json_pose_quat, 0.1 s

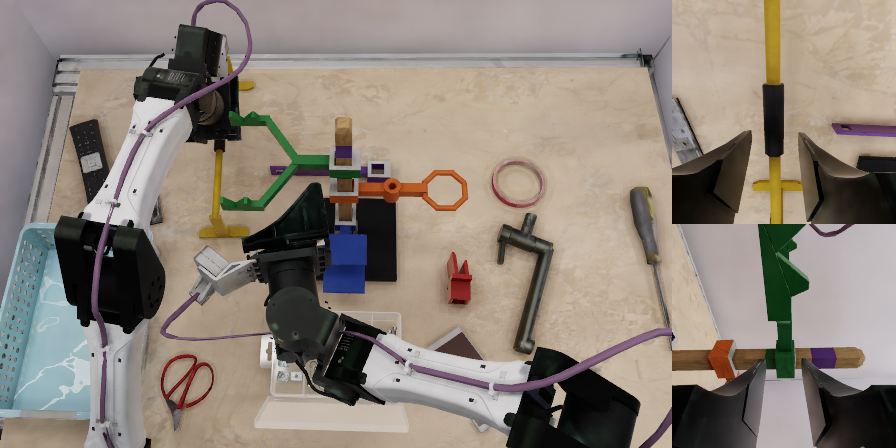R 334 46 275, 99 15 -1, 1 -1 100, 35. L 546 214 97, 48 1 -87, 2 -100 0, 42. Camera -7 1 983, 40 2 -92, 0 -100 -2
{"right": {"position": [0.334, 0.046, 0.275], "rotation": [0.456, 0.466, 0.534, 0.538], "gripper": 0.035}, "left": {"position": [0.546, 0.214, 0.097], "rotation": [0.004, -0.968, -0.012, -0.250], "gripper": 0.042}}

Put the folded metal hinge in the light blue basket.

{"right": {"gripper": 0.034}, "left": {"position": [0.537, 0.213, 0.120], "rotation": [0.004, -0.966, -0.012, -0.259]}}
